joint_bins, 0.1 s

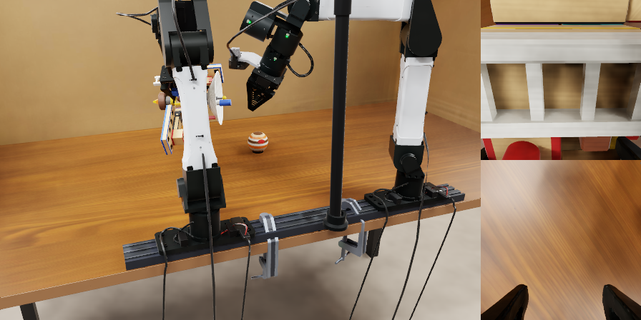R joints 62 92 92 -65 12 3, 202 65 236, 36 26 -90, 79 -59 15, 50. L joints -3 106 98 -56 13 15, 441 184 200, 41 -26 -88, -39 -92 9, 63. Camera -722 420 517, 87 -30 -40, -33 -95 -1

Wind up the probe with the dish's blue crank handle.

126 127 127 128 127 135 134 127 129 129 127 128 135 60
